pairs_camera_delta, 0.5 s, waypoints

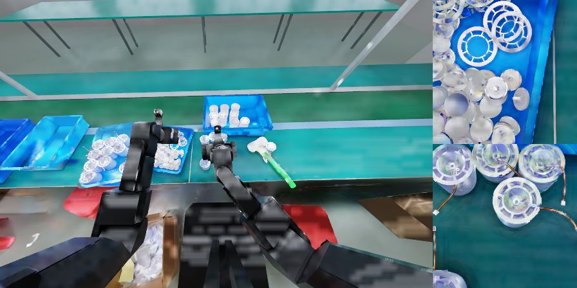R 8 21 574, -5 -14 99, 99 -10 4, 99. L -235 -26 574, 0 11 99, 100 -2 0, 99. Base. Camera 692, -1 -50 -87

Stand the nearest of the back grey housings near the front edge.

R: position x=+15 y=-13 z=+123 rotation rx=-4.1 ry=-4.1 rz=-7.9 grip=-30 | L: position x=-14 y=+55 z=+113 rotation rx=-8.6 ry=+4.0 rz=+7.6 grip=-83
